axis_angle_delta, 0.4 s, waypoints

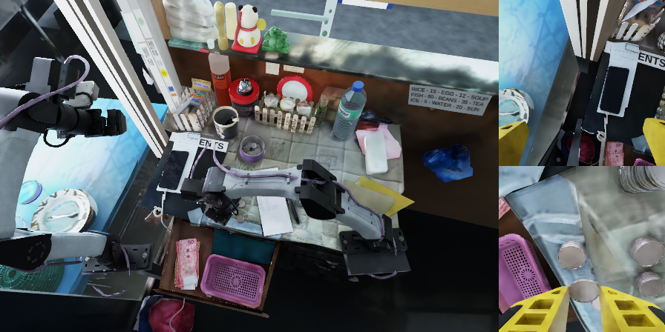R 109 56 43, 0 0 -100, 82 -57 0, 24. L 272 351 328, 49 2 -87, 3 -100 0, 94. Camera -164 -21 870, 48 -1 -88, -6 -100 -2

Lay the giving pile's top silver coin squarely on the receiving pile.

right position: -0.6 1.1 -0.1; rotation: -0.79 0.28 -0.54 1.1; gripper: 2.1
left position: 0.0 0.0 0.0
